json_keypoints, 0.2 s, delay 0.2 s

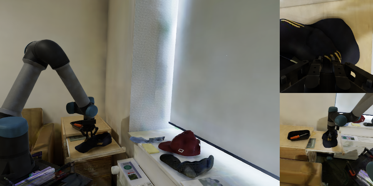R 511 46 29, 0 0 -100, -68 73 0, 16. Camera -387 -807 521, 89 45 -13, 45 -89 2
{"arm": {"points": [510.9, 46.3, 149.5, 523.2, 33.3, 29.5, 498.7, 59.4, 29.5]}}

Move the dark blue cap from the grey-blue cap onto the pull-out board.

{"arm": {"points": [510.7, 46.0, 149.3, 536.5, 18.4, 29.3, 484.6, 73.7, 29.4]}}
